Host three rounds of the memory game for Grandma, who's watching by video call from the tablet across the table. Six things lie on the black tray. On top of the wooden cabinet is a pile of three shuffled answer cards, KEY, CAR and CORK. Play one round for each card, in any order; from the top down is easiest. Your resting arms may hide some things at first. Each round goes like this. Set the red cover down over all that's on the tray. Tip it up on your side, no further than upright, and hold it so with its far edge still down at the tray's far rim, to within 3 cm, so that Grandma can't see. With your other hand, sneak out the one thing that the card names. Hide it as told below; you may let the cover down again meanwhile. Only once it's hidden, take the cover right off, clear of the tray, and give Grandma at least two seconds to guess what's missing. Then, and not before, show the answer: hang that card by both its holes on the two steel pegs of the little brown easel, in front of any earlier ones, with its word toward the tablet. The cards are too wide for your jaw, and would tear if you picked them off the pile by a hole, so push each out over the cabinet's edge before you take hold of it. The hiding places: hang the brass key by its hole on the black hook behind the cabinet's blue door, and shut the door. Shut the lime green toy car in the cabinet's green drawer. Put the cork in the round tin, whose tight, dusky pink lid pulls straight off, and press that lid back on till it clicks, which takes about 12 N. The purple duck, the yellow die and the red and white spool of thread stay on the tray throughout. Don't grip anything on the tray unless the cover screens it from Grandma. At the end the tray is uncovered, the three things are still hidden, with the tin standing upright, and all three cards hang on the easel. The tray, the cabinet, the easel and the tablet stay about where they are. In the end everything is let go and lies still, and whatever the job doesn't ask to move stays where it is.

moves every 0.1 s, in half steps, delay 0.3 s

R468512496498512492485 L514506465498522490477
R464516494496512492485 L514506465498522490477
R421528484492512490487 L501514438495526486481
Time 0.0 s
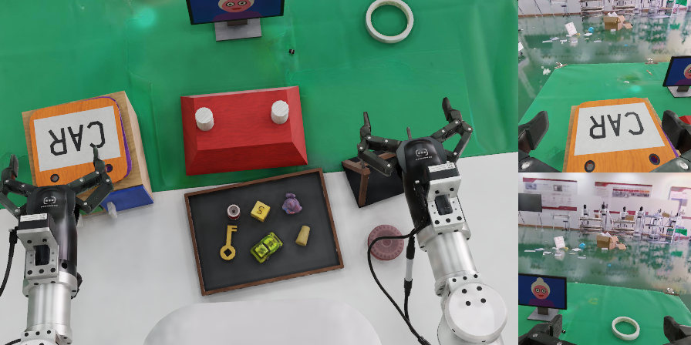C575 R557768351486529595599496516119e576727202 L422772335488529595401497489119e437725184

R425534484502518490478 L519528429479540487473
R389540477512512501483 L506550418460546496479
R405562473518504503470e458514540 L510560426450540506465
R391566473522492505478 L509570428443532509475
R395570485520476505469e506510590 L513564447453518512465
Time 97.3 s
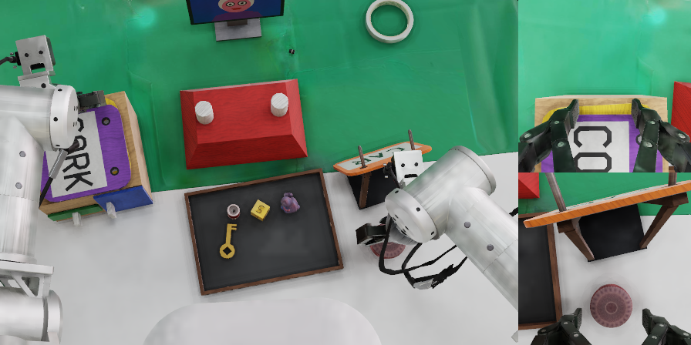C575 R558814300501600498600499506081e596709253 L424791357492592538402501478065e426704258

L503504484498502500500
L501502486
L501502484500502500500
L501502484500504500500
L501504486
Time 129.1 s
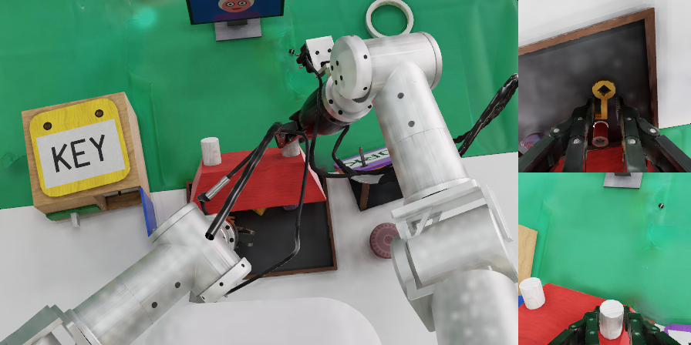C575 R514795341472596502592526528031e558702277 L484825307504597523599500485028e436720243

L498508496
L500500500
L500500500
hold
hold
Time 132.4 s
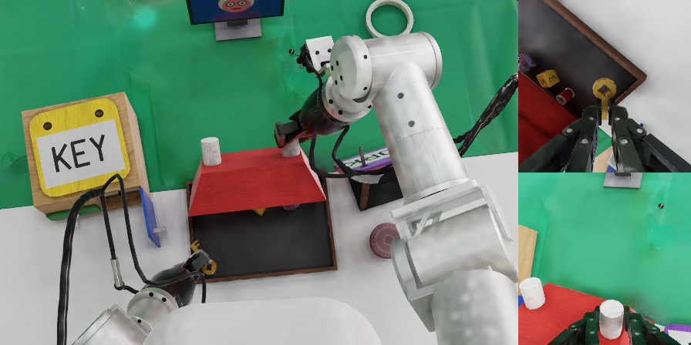C575 R514795341472596502592526528031e558702277 L474815293519587546567454559008e417721202

L451500484502450466493
L453502484502450464493
L455502486502450462493
L455504488502450460493
L454504494502450460493
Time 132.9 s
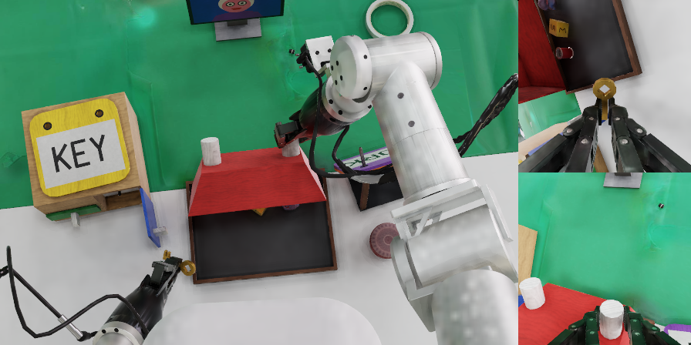C575 R514795341472596502592526528031e558702277 L464813290522578559516438576008e418716182

L454504496502452460493
L458502500504454460493
L458504502504454460493
L464504508504454458493
L465504514504456458493
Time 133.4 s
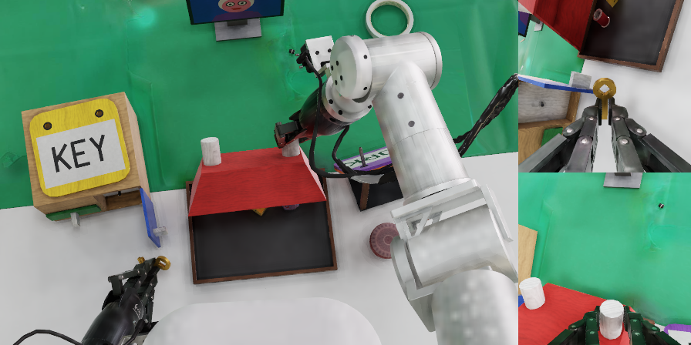C575 R514795341472596502592526528031e558702277 L455812289520568571459440569008e421713172

L473504521506458456493
L477502529506458456493
L480506537506460456493
L486502545510460454493
L493504554510462454493
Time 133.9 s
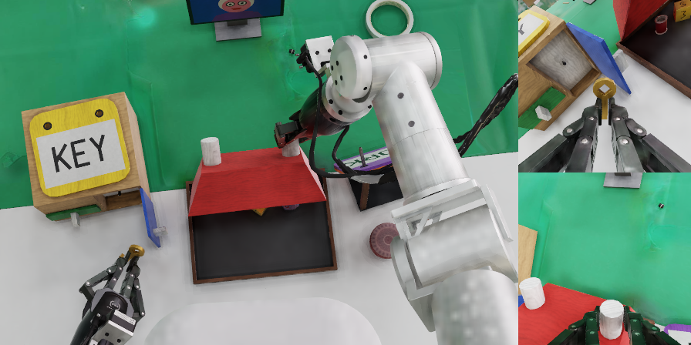C575 R514795341472596502592526528031e558702277 L446811294514557581416464540008e422713173

L501506560510462454493
L504502542507478474493
L505500516502494492493
hold
hold
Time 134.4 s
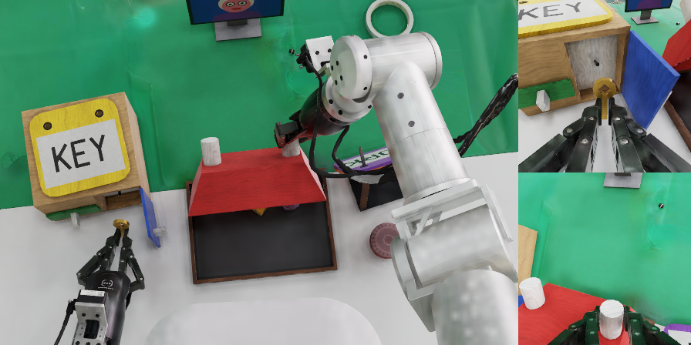C575 R514795341472596502592526528031e558702277 L443811306505547588400499506008e424719181

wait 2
L497500522
L494502544
L492502552
L494504542
L497504526
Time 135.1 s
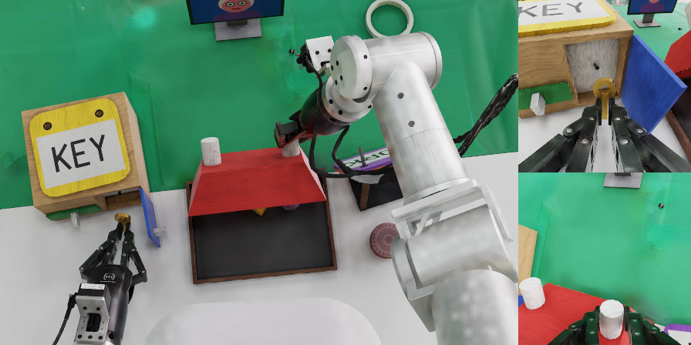C575 R514795341472596502592526528031e558702277 L443812309505547588400502505008e425721184

L497506520
L499508518
L499506512
L499504512
L499506512
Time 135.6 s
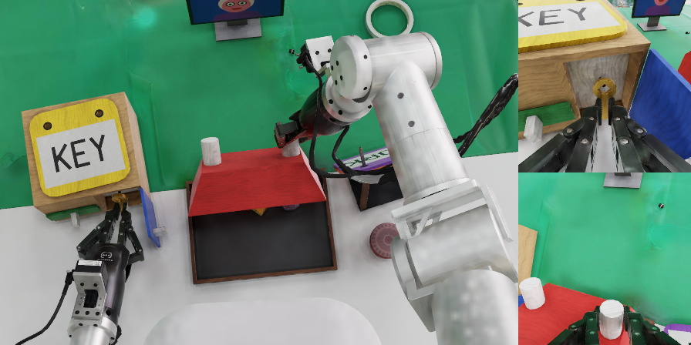C575 R514795341472596502592526528031e558702277 L442813317505546589400502505008e425723191

L499504512
L499506512
L499508512
L499506512
L502504506500500500515
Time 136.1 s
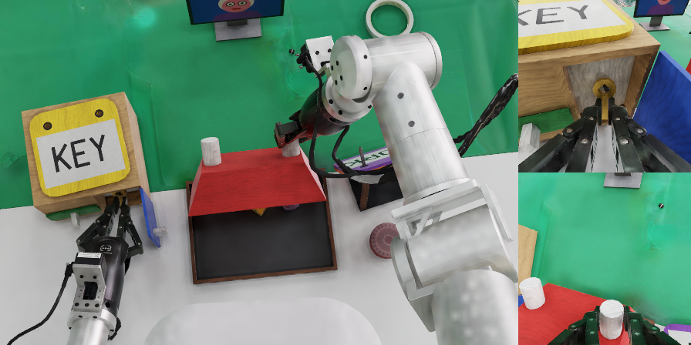C575 R514795341472596502592526528031e558702277 L441814320505546588400502505008e425724194

L502502502500500500515
L502502500500500500513
L502502500500500500505
hold
hold
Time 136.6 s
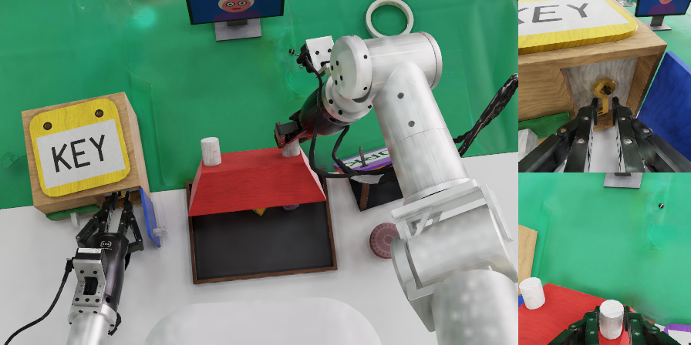C575 R514795341472596502592526528031e558702277 L441815322505546589400502505019e425724196

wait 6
L497488476
L496474452
L493472436494504500500
L495472438488508499500
L500460454472520497494
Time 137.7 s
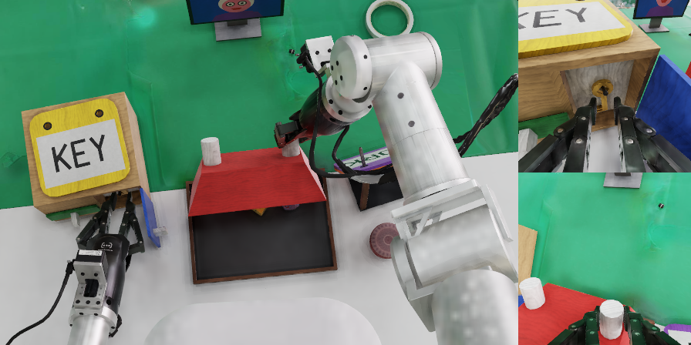C575 R514795341472596502592526528031e558702277 L441813319505546589400502505022e424723194

L508456468460526492494
L500452492476520495495
L516438493480522499491
L541430480470530501492
L552410502480524505492
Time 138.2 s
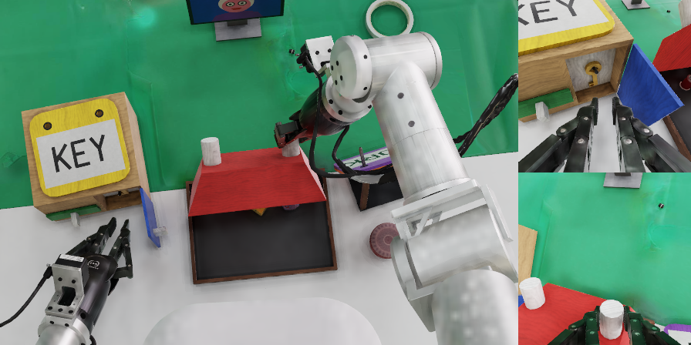C575 R514795341472596502592526528031e558702277 L442806308518562576402507518017e417715182

L559420513489518512500
L570454505489510514493
L566472507489502516500
L558494505489498512500
L548506506491498512500
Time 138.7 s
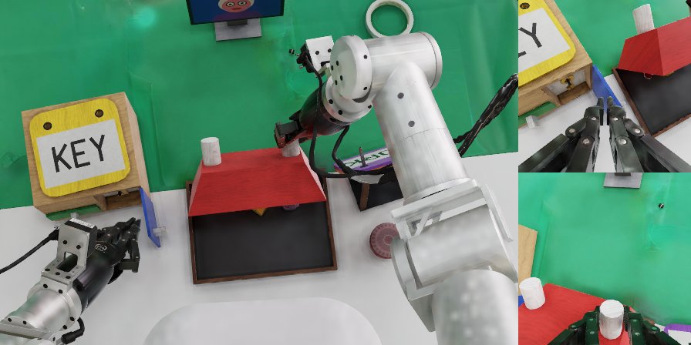C575 R514795341472596502592526528031e558702277 L453792304526578557406508533002e413715189

L526532501494500508500
L520544503
L500536496
L500516492
L500502496
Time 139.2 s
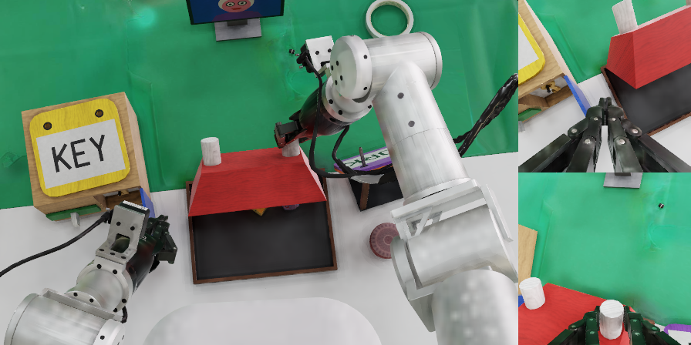C575 R514795341472596502592526528031e558702277 L463794306518584552405501531000e424724198

hold
L500502496
L500502496
hold
hold
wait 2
